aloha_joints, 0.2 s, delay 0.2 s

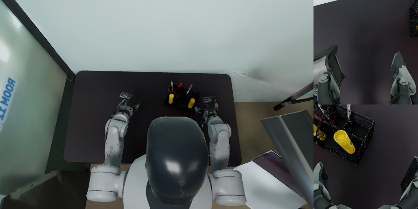R joints -90 -79 94 -126 -76 -4 64, 453 -247 196, 80 13 -59, 15 -99 -1, 121. L joints 90 -84 -89 -126 79 -9 -61, 456 209 216, 81 -18 -56, -24 -97 -3, 77. Camera 29 35 1310, 36 2 -93, 3 -100 -1
[1.568, -1.465, -1.556, -2.202, 1.386, -0.152, -1.064, 0.64, -1.564, -1.384, 1.637, -2.203, -1.321, -0.071, 1.114, 1.00]

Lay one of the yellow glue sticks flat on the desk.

[1.472, -1.464, -1.394, -2.021, 1.305, -0.341, -0.917, 0.36, -1.564, -1.384, 1.637, -2.203, -1.321, -0.071, 1.114, 1.00]
